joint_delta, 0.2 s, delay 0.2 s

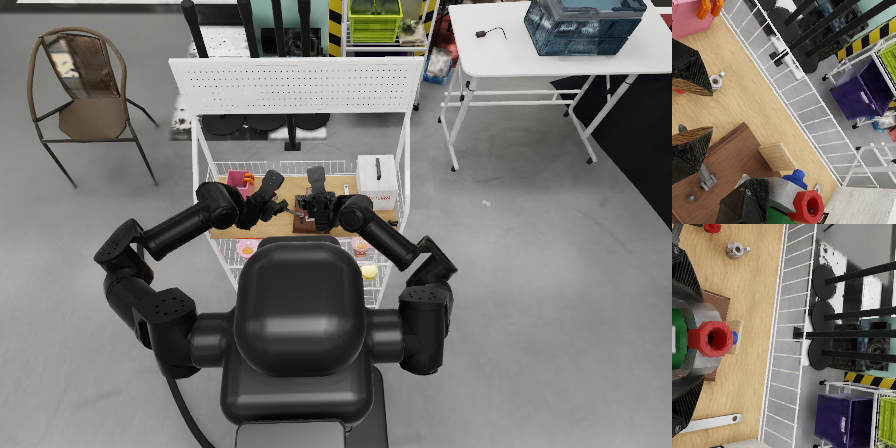R joints -37 -22 49 -101 -85 44 -67, 560 -18 144, 72 12 -69, 16 -99 0, 60. L joints -54 45 -66 -110 81 53 39, 551 103 143, 67 -23 -71, -54 -81 -24, 28. Camera -196 -49 1268, 50 -3 -87, -3 -100 2

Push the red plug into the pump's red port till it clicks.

R543578537572633367465459 L516439579617676542647501
